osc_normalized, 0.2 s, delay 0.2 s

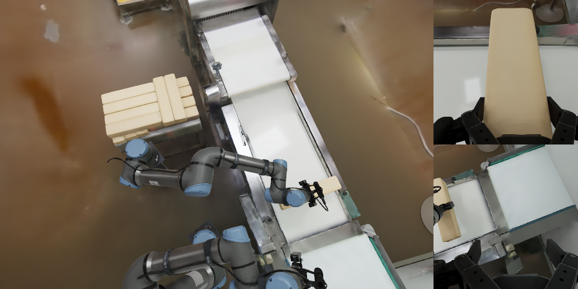R 235 -596 504, 34 -32 -88, -65 -76 2, 88. L 619 -467 109, 56 -19 -80, -33 -94 0, 81. Camera 107 -262 1493, 19 24 -95, 78 -62 0

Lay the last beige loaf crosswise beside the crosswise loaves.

[0.000, 0.000, 0.000, 0.000, 0.000, 0.000, -1.00, 0.000, 0.002, 0.009, 0.000, 0.000, 0.000, -0.84]
